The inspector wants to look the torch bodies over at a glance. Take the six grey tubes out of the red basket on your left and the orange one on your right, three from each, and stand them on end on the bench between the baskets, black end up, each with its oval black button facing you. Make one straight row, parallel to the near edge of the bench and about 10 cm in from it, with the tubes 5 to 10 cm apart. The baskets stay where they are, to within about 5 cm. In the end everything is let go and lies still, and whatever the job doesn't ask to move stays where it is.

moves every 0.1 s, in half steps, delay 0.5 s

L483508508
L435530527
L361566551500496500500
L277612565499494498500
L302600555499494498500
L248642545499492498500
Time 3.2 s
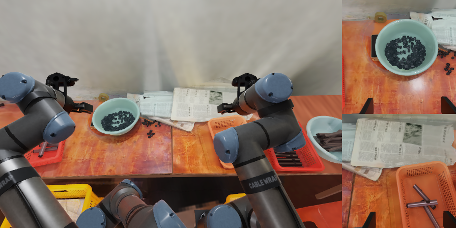C551 R566640368501588548600499500087 L407638366498588548600501503087

L308612527500494500500
L255656508502492499500
L311624499502494499500
L261672475502492499500
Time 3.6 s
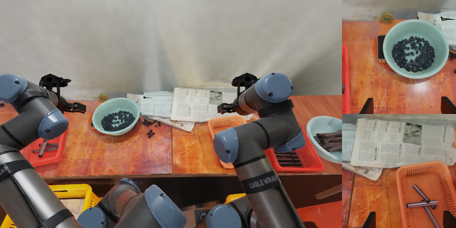C551 R566640368501588548600499500087 L389646372497588548600501505087

L318636472502494499500
L283678444504492499500
L337638452503494500500
L316672425506492501500
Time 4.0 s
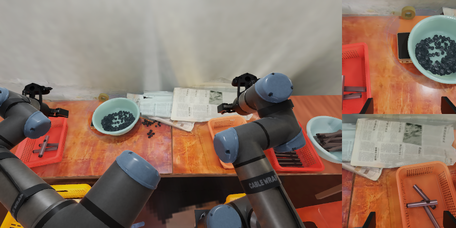C551 R566640368501588548600499500087 L362662375496588548600500507087

L317688404506492501500
L356652418506492501500
L371648414504494502500
L407616429503494500500
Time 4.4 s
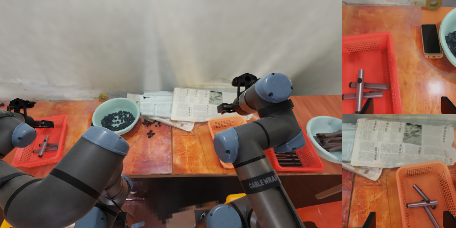C551 R566640368501588548600499500087 L341678372495587548600500510087

L437582448
L462552466
L481528482
L491514492
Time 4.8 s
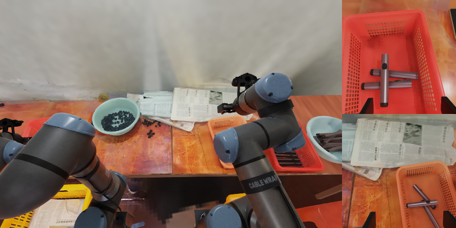C551 R566640368501588548600499500087 L320698363493586550599500513087

L496506495
hold
L503498503
L503496503
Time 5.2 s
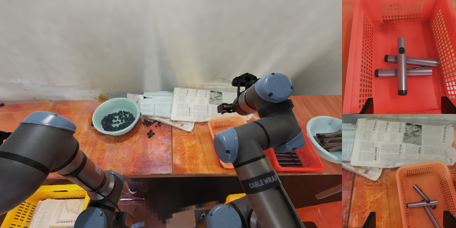C551 R566640368501588548600499500087 L310709356492586551599500515087

L504496505
L503496503
L503496503
L501496502
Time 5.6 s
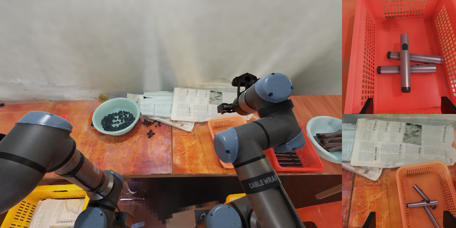C551 R566640368501588548600499500087 L310711355492586551599500515087

hold
hold
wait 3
L496518511
L492556538
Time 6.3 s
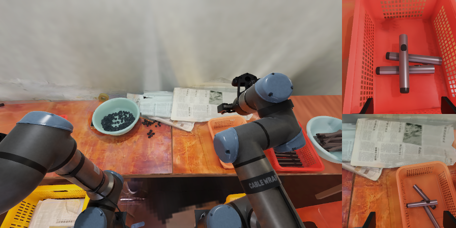C551 R566640368501588548600499500087 L310710355492586551599500515087

L490596564
L494608572
L498588558
L503562539
L504536520
L505522509
L504512505
L504510502
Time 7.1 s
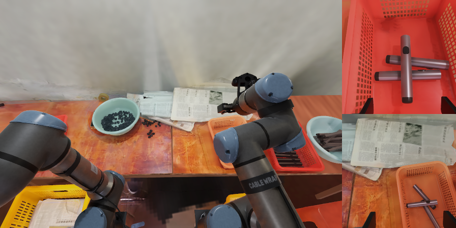C551 R566640368501588548600499500087 L308718361492586551599500515087

L504506502
L503504500
hold
hold
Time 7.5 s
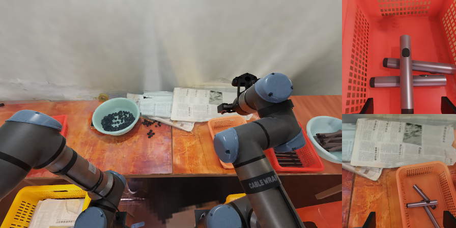C551 R566640368501588548600499500087 L308723365492586551599500515087

hold
hold
R500500500501480489500
R500500500500458477500
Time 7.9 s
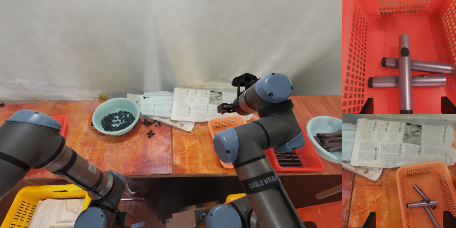C551 R566640368501588548600499500087 L309724365492586551599500515087

R500500500499428460500
R500500500498404447500
R500500500499388439500
R500500500499378432500
R500498500500384436500
R500498500499392442500
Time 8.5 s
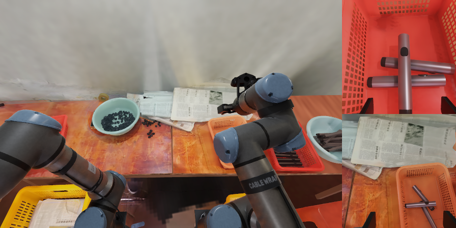C551 R566640368501588548599493511087 L309725365493586551599500515087

R501498502499422457500
R501498502500448472500
R501498502500472484500
R500500500499486493500
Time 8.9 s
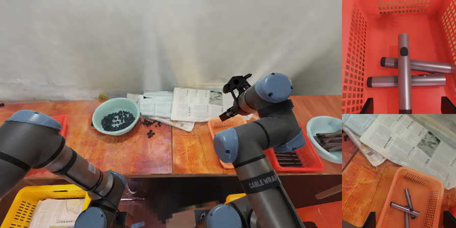C551 R566640368501588548583473549087 L309724365493586551599500515087

R500502503499492496500
R505510509493494495500
R512522521488490492500
R521540535478484489500
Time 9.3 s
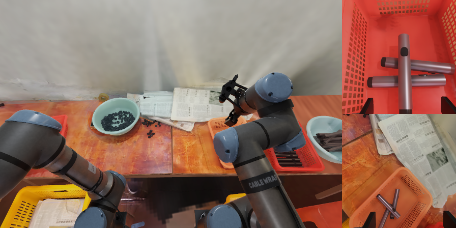C551 R566640368501588548552459575087 L309724365492586551599500515087

R532558546470478485500
R545578559460472486500
R560598567453466487500
R576618572447462492500
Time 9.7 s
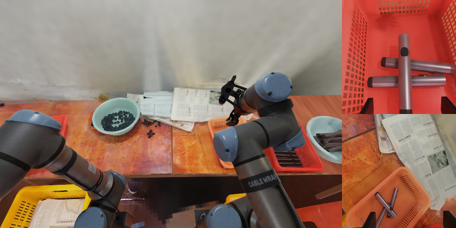C551 R566641368501588547548458577087 L309724365492586551599500515087

R592636572443458497500
R607652568441456504500
R619666561443456513500
R627676552445458521500
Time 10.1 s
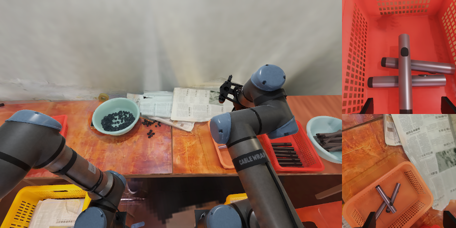C551 R570647373503593537539465585087 L309724365492586551599500515087

R632680540450460527500
R632680527455462534500
R629676514463466537500
R618664502469470538500
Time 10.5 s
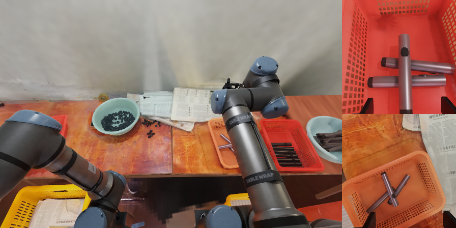C551 R582665383501599512520489597087 L309724365492586551599500515087

R604646495476476537500
R585620490482482532500
R562588491489488524500
R539556494493494516500
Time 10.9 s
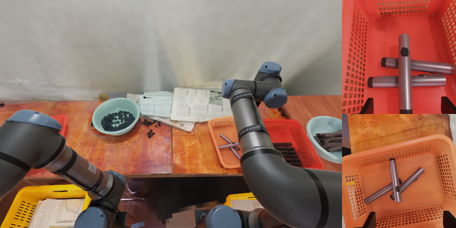C551 R597686388489599490503511599087 L309724365492586551599500515087

R522532495496498508500
R512516498
R504508499
hold
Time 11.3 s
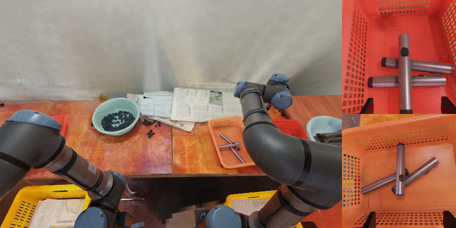C551 R609703387477595478490520598087 L309724365492586551599500515087

hold
hold
hold
hold
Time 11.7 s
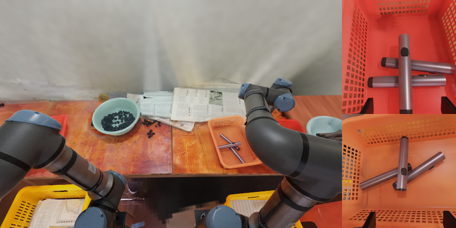C551 R612707387474594477488521597087 L309724365492586551599500515087

R492504499497498497500
R474518493496496485500
R447538486492492468500
R421558476491488448500
R402570468496486428500
R392576462505486414500
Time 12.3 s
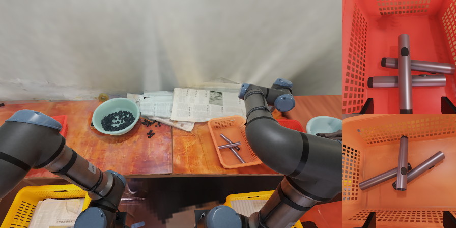C551 R612707387473594477489521597087 L309724365492586551599500515087

R392574459518486405500
R400564460533486404500
R414550464547486408500
R430534471554486420500
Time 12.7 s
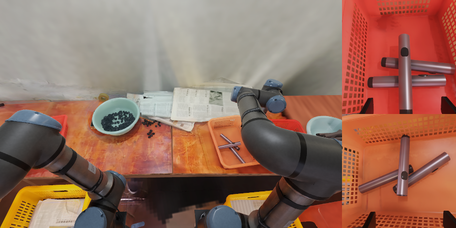C551 R607712385485595473489525596087 L309724365492586551599500515087

R446520477554486436500
R462508485546488455500
R475502492531492472500
R486500496519494485500
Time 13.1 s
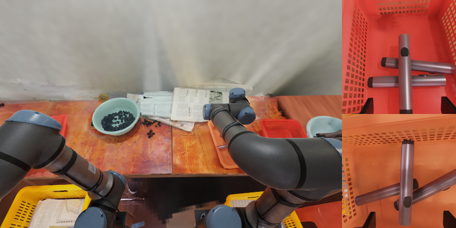C551 R592722380527594480493523597087 L309724365492586551599500515087

R494498499511496491500
R497498500505498496500
hold
hold
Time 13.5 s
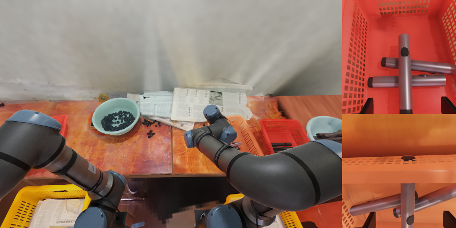C551 R585724378551586501492504600087 L309724365492586551599500515087

hold
hold
hold
hold
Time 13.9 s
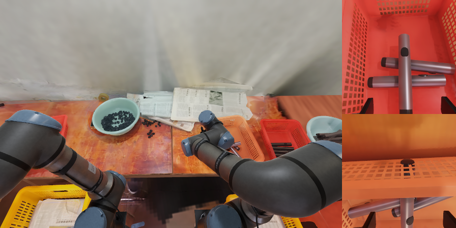C551 R585724377553584505491500600087 L309724365492586551599500515087

hold
R503500500496500501500
R511500501486504509500
R522496508474506521500
R536492512460510540500
R549482519451512557500
R565468527450514574500
R582452534455514588500
R598436539467514596500
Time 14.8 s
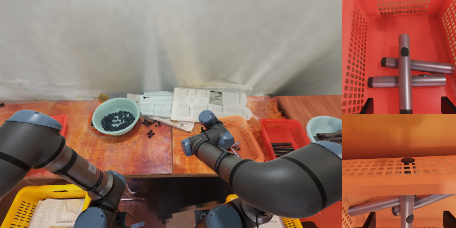C551 R585724377553585503490502600087 L309724365492586551599500515087

R611424542482514599500
R615418541496514593500
R609420536506514580500
R588436526509512559500
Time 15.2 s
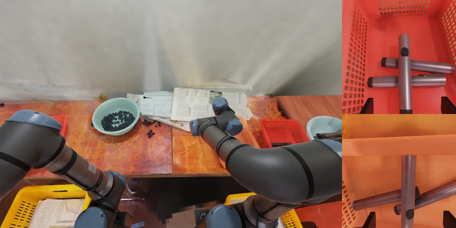C551 R592722380530593481493522597087 L309724365492586551599500515087

R561456518509508539500
R536474512505506522500
R518486506503504510500
R508494504502502506500
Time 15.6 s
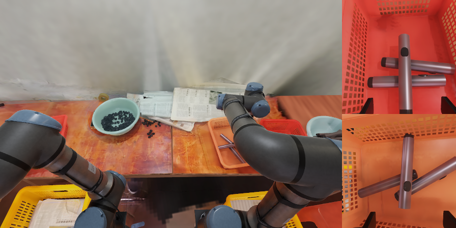C551 R603714384495596472489527596087 L309724365492586551599500515087

R503498503
hold
hold
hold
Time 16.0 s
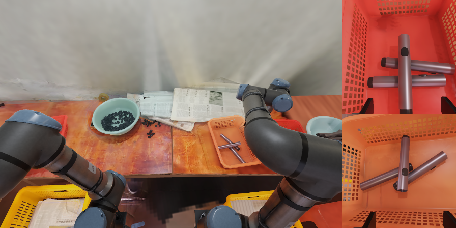C551 R612708386475594476488521597087 L309724365492586551599500515087

hold
hold
hold
R493506498498498494500
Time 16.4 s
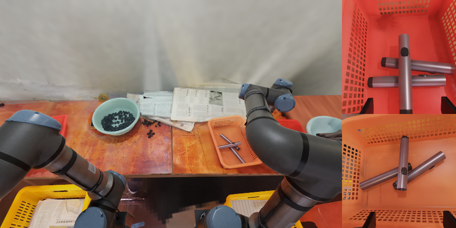C551 R612707387473594477488521597087 L309724365492586551599500515087

R474520493495496484500
R447538486492494468500
R421556476491490448500
R402570468496488428500
R393576460505486414500
R394574458518486405500
R402564458533486404500
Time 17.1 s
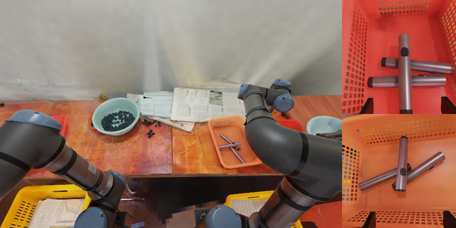C551 R611708387475594476488522597087 L309724365492586551599500515087

R414548464545486409500
R430534471554486420500
R444520478554488436500
R462510485545490454500
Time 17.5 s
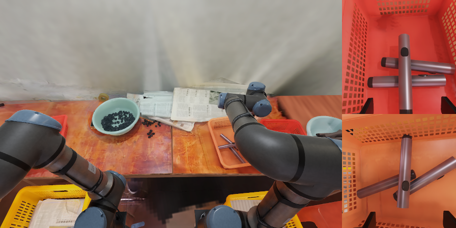C551 R600716383502596473490527596087 L309724365492586551599500515087

R477504490531492472500
R488500494520496484500
R495498497511498491500
R499498498505498496500
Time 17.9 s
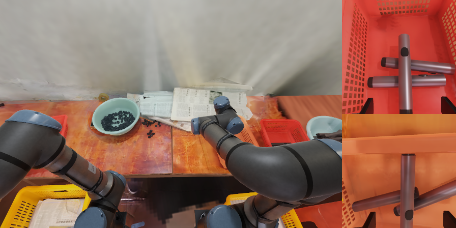C551 R588724379543590492493513599087 L309724365492586551599500515087

hold
hold
hold
hold
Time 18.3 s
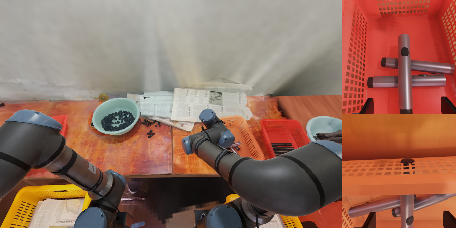C551 R585724378553585504491501600087 L309724365492586551599500515087

hold
hold
R503500500497502503500
R511500504488504510500
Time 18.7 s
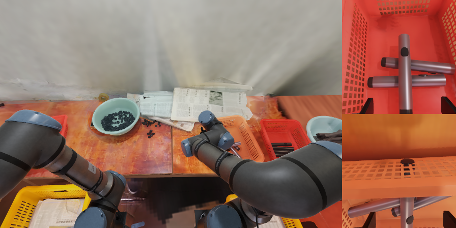C551 R585724377554584505490500600087 L309724365492586551599500515087

R519496508474506521500
R533492512459510538500
R549482519451512557500
R565468527450512574500
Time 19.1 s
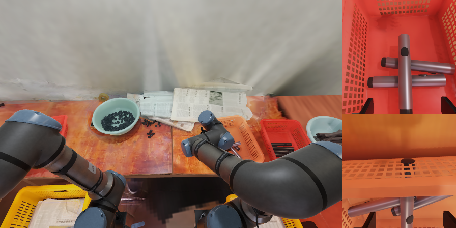C551 R585724377554584505490500599087 L309724365492586551599500515087

R583452533455514588500
R598436539467514596500
R610424540481514598500
R614418539495514592500
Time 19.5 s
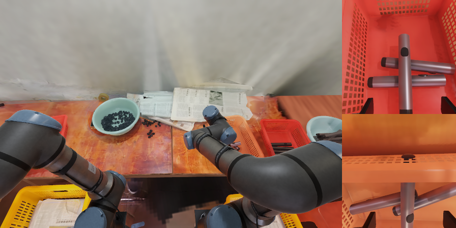C551 R587724378547588496492509599087 L309724365492586551599500515087

R607422534505514579500
R587436525509512559500
R559456516507508538500
R534474511505504522500
